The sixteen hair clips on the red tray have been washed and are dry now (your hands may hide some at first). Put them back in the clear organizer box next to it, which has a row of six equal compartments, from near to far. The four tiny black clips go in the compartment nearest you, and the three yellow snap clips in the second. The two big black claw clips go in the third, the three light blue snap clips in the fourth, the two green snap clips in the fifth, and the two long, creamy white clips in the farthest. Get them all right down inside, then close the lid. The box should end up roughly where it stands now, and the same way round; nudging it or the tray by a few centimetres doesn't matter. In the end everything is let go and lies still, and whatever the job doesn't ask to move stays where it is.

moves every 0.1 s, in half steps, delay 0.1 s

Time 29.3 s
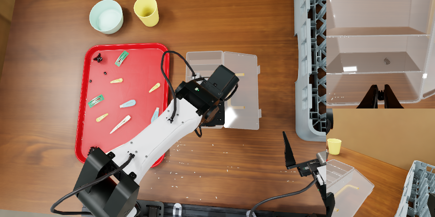C574 R545664267472501596593478528094 L490699279504600504600496495009

L496546496489500509500
L496536496490500507514
L496528496492500507506
L496522496494500504500
L496522496494500504500
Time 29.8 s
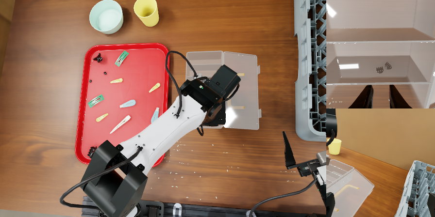C574 R545664267472501596593478528094 L490702279502600502600498496017

L494524494494500504500
L494524494494500504500
L494520494494500504500
L496504496498500500500
L498486498504500498500
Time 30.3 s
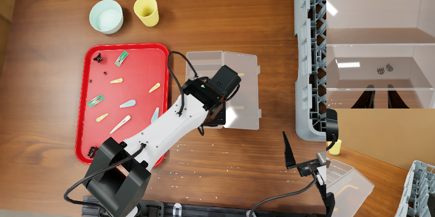C574 R545664267472501596593478528094 L490704279500600500600500496016

L500468498508500493500
L500452498511500489500
L500436500515500487500
L498430498515500487500
L474442506509500491500
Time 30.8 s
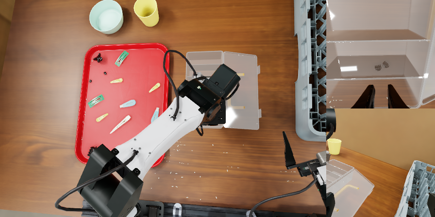C574 R545664267472501596593478528094 L490698280505600505600496495016

L451452514506500496500
L430468526
L420476532502502500500
L428482526
L428490524500508502500
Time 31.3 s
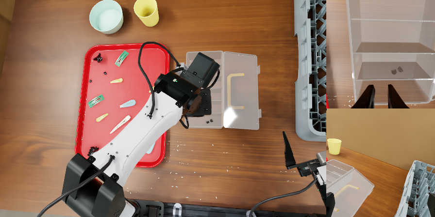C574 R545664267472501596593478528094 L479693287505600508600495499016

L426492526502508500500
L418494528500508500500
L441494515500508500500
L443498514500510500504
L439500519500510500500
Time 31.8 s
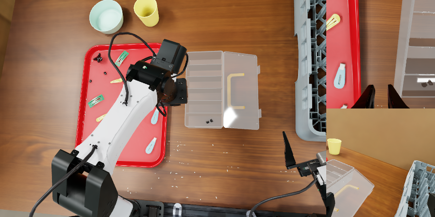C574 R545664267472501596593478528094 L466693293504600509600496499017

L424502526498506500500
L443502518498506500500
L448504522498508500500
L444504530498508500500
L427504540498506500500
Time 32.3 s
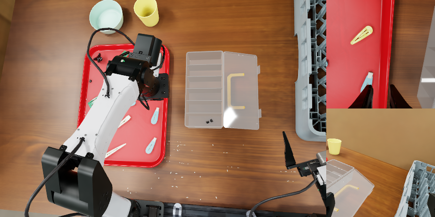C574 R545664267472501596593478528094 L452694299502600508600498499019

L446502528500506500500
L448502528500508500505
L442500533500508500505
L427502540500506500500
L444502526500506500500
